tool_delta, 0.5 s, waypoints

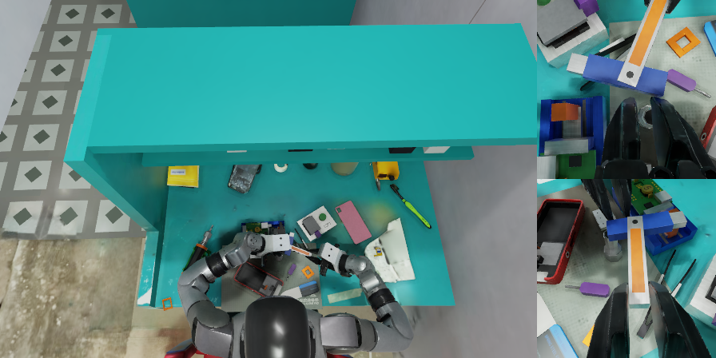R 143 1103 215, -78 55 31, 38 1 93, 13. L 57 1106 232, 63 78 2, -2 4 -100, 10. Camera 1188, 1 92 39, 100 -1 0

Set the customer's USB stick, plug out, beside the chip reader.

R500500500500501501487 L519510519497501500499
